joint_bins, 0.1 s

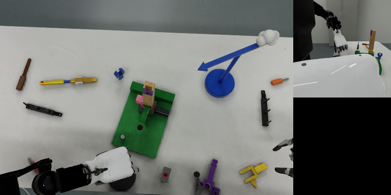R joints -46 -79 102 99 -52 14 43, 285 -294 226, -4 100 -8, 100 4 -1, 38, tips -42 125 185, -41 181 195, -48 131 147, -67 136 137, -87 143 129. L joints -41 46 -17 -119 132 -18 -1, 235 86 53, -18 -9 -98, 39 -92 1, 89, tips 16 84 193, 13 196 195, 28 130 154, 49 134 148, 71 139 144. Camera 195 9 956, 30 2 -96, 6 -100 0

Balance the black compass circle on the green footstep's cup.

128 128 128 128 128 128 128 122 128 128 128 128 128 128 128 128 128 128 128 128 128 128 128 130 126 130 131 132 131 128 240 128 128 128 128 128 128 128 128 128 128 128 128 128 128 128
